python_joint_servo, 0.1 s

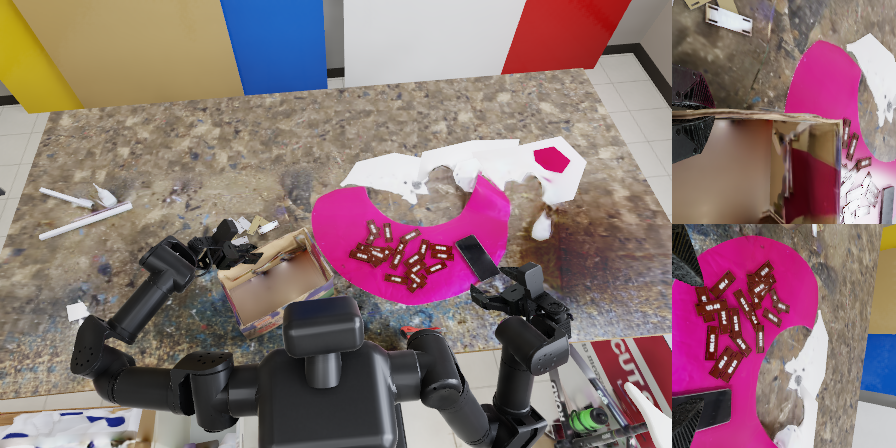R joints 23 -25 -71 -151 4 74 95, 268 -446 259, 75 31 -59, 38 -92 1, 95. L joints -41 72 -40 -118 51 46 -36, 460 191 131, 29 -63 -72, -90 -44 1, 3. Camera -141 -31 1329, 50 -2 -87, -9 -100 -2
right.servo_j([0.406, -0.434, -1.241, -2.636, 0.073, 1.299, 1.666])
right.gripper.move(0.095)
left.servo_j([-0.716, 1.253, -0.699, -2.068, 0.888, 0.805, -0.633])
left.gripper.move(0.003)

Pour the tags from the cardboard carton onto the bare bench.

left.servo_j([-0.706, 1.251, -0.705, -2.061, 0.885, 0.789, -0.633])
left.gripper.move(0.000)
